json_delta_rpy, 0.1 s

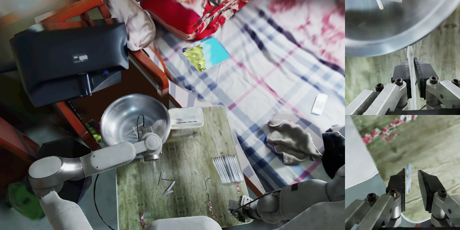R 173 -270 84, 8 21 -97, 93 -36 -1, 19. L 455 89 142, 17 2 -99, 12 -99 0, 7. Camera 75 16 1336, 44 -3 -90, -6 -100 0

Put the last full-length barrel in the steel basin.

{"left": {"position": {"x": 13.2, "y": 4.1, "z": 1.9}, "rotation": {"roll": -0.1, "pitch": 0.0, "yaw": 0.1}, "grip": 0.00}}
